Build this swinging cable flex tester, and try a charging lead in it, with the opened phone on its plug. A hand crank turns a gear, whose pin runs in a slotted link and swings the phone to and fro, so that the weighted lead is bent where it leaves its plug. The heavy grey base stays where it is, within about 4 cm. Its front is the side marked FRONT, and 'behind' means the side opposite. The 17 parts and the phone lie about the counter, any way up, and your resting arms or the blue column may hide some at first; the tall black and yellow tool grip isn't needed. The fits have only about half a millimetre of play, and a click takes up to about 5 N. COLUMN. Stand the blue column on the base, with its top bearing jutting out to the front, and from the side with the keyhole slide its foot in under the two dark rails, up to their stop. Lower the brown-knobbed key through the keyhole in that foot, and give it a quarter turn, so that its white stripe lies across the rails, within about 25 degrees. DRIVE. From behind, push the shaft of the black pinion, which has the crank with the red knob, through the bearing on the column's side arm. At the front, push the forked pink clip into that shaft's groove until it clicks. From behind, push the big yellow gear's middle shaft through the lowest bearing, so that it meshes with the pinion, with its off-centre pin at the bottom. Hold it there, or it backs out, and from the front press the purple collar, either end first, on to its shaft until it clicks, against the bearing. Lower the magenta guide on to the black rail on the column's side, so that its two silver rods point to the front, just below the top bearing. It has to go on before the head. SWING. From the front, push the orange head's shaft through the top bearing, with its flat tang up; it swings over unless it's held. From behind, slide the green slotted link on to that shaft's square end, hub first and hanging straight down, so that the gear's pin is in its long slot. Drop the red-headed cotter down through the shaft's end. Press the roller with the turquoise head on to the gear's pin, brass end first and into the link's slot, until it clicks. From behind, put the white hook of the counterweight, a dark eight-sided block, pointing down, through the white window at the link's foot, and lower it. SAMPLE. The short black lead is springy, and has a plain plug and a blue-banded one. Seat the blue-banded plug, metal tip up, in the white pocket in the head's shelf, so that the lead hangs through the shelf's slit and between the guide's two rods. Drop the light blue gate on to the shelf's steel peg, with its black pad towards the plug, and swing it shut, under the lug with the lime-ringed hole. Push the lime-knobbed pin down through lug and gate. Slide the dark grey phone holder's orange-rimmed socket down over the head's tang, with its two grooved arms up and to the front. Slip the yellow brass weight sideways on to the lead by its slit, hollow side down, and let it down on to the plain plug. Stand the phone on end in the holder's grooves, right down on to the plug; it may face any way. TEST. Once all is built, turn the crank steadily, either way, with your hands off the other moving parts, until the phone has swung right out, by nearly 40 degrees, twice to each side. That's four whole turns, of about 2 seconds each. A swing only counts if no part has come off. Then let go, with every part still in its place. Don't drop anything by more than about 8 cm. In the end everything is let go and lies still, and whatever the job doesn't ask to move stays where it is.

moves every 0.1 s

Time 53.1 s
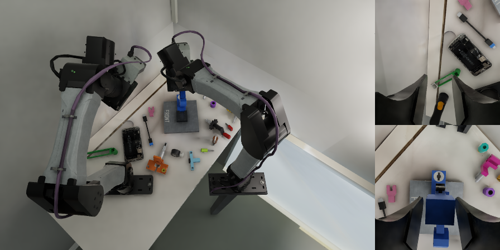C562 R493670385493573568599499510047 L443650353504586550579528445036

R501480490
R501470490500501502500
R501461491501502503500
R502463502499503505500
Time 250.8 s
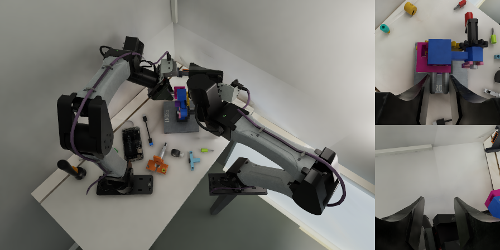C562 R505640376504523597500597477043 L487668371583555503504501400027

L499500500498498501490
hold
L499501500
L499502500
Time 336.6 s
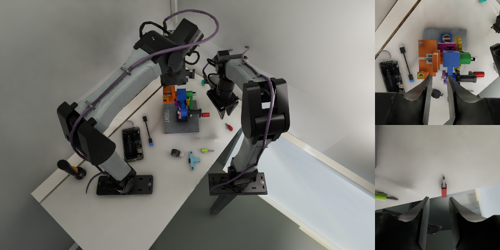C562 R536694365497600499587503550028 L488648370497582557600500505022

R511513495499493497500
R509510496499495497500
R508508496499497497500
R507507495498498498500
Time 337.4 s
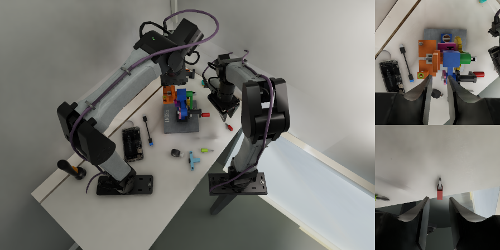C562 R539697364499600498584502554028 L488648370497582557600500505022

hold
hold
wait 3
R500502499
R500506499
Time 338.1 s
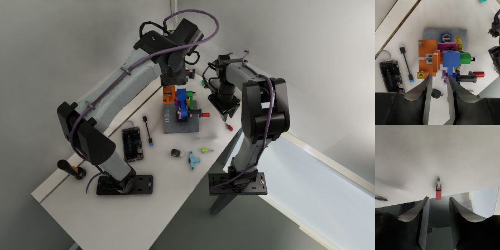C562 R539698363500600498584501555028 L488648370497582557600500505022

R500512498
R500515499500501500500
R500514500
R501513502
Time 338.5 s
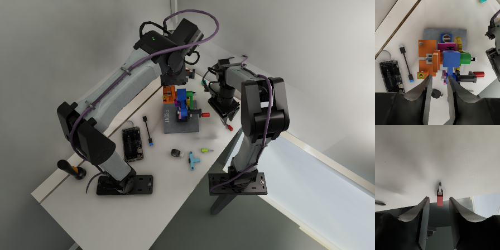C562 R539702362500600497584502555028 L488648370497582557600500505022

R501511502
R501510502
R500508501
R500508501
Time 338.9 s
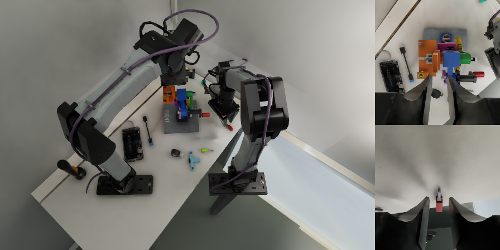C562 R540704362500600498584501554028 L488648370497582557600500505022

R500509501
R500508501
R500506501
R500504501
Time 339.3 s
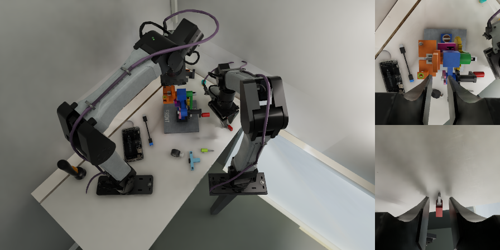C562 R540706362500600498584501554028 L488648370497582557600500505022

R500503501
R500502500
hold
hold
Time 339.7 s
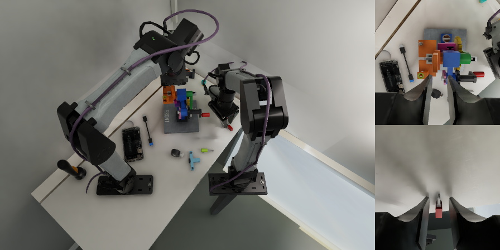C562 R540707362500600499584501554028 L488648370497582557600500505022

R500501500500500500472
R500501500500500500472
R500501500500500500486
R500501500500500500495
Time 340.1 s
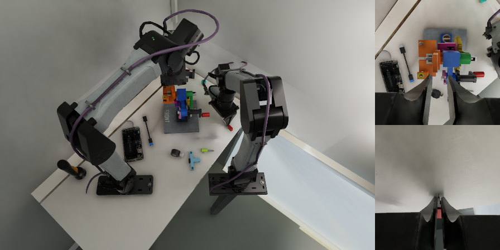C562 R540707362500600499584501554006 L488648370497582557600500505022

R500501500500500500495
R500501500500500500495
R500493499
R500486499
R500474499
R500463498
R500465501
R500471501
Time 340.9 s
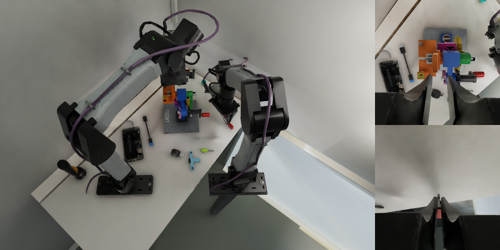C562 R540703362500600497584502554006 L488648370497582557600500505022

R500479499
R500483499
R500483501
R499483502
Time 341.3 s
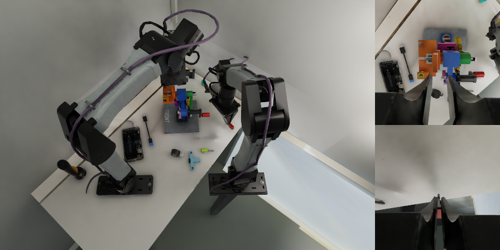C562 R540701361500600496584502554006 L488648370497582557600500505022

R499485503
R499490502
R500496500
hold
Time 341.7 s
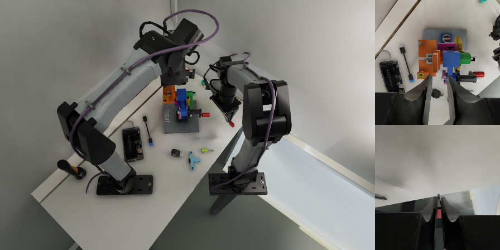C562 R540698362500600498584501554006 L488648370497582557600500505022

hold
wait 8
R496494500500502502495 L499496500503503500500
R493486499500504503495 L498492500506505499500
R485474496500507506495 L495487499511508498500
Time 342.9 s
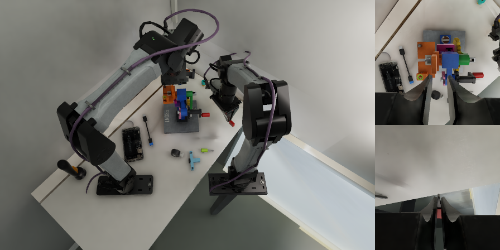C562 R540696362500600499585501553006 L488648370499581559600499503022

R478465491499509509495 L492482496514510498500
R475465487499509511495 L491479495515510498500
R470465484498510512495 L493477497516511498500
R465467481497510513495 L493481498517512500500
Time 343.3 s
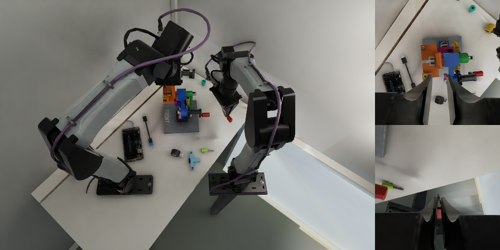C562 R535685361493600502588506547006 L486642368507573568600496494022

R463469481496509513495 L493484498516512501500
R461469481497510514495 L492484496517512501524
R459469481498510514495 L493484495518513501524
R460470482498509514495 L494486494517513501514
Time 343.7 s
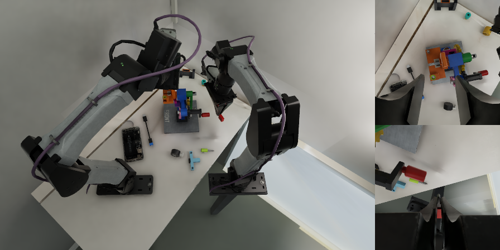C562 R526676357483598504590514541006 L483639366514563576599499483045

R458470483499509515495 L496488491517514502500
R456471484499510515495 L498492489516515504500
R457473484499509515495 L500495487515515504500
R455472485500510516495 L500500485514516506500
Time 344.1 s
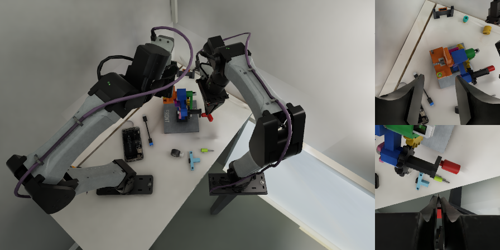C562 R515668353473596507591523536006 L480638363521554581596506471046

R455472486501510516495 L501503484514516507500
R456473488501510516495 L501506483513515507500
R455472491502509516495 L502509482512515509500
R454471493503509516495 L501513482512515510500
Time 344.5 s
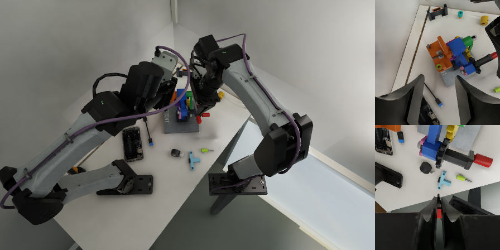C562 R505661348464593510590532530006 L480642356530550582589517457046

R457473496504508514495 L500512485512513510500
R462474499504507513495 L499516483513513511500
R467476501504506511495 L500518481514514513500
R476483504504505509495 L501523479515515515500
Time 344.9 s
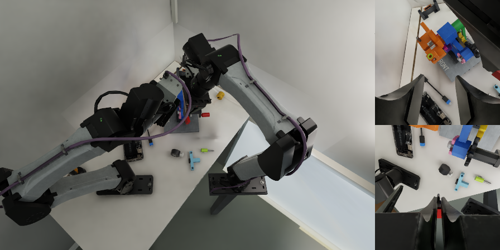C562 R496655345458590513589538527006 L482649349538547579577531445046

R483488505503504507495 L500523481515515515500
R488492507503503506495 L500522484516513515500
R490493507503502505495 L500520485517513515500
R490493507504501505495 L501518486518512515500
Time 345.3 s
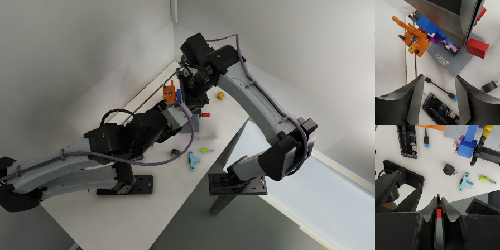C562 R495654344457589514589539525006 L483658341546545577558550436046

R490493507504501505495 L500517487519512515500
R491493506503501504495 L500515489519510515500
R493495504502500503495 L500513490519510514500
R495496502 L500510492520509514500
